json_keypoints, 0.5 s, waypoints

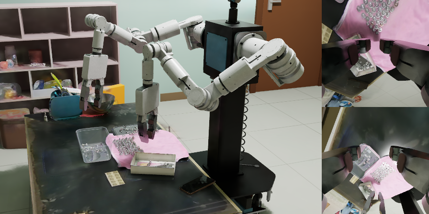R 692 -240 195, 18 5 -98, -77 -62 -17, 101. L 461 35 85, 2 -1 -100, -78 -62 -1, 39. Camera 986 1676 887, -32 -88 -34, -94 34 0
{"right": {"points": [669.9, -245.6, 312.6, 738.3, -202.3, 205.3, 645.4, -277.0, 184.2]}, "left": {"points": [459.3, 35.8, 205.4, 438.3, 16.3, 85.2, 484.3, 52.8, 85.6]}}

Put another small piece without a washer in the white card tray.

{"left": {"points": [459.2, 30.9, 179.2, 438.2, 12.8, 58.9, 483.5, 49.3, 59.5]}}
